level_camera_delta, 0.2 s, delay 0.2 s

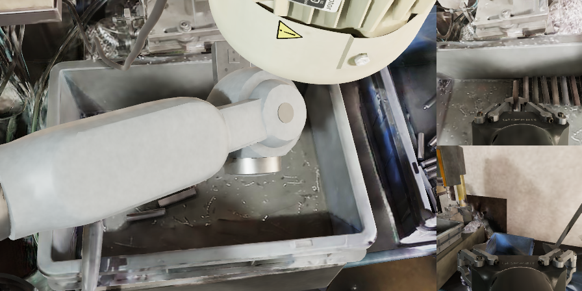R 644 440 158, -39 28 88, 91 0 41, 102. L -29 700 402, -21 86 47, 98 16 14, 11. Camera 730, 0 89 46, 100 0 0

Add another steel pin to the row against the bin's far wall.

L502505511500501501489
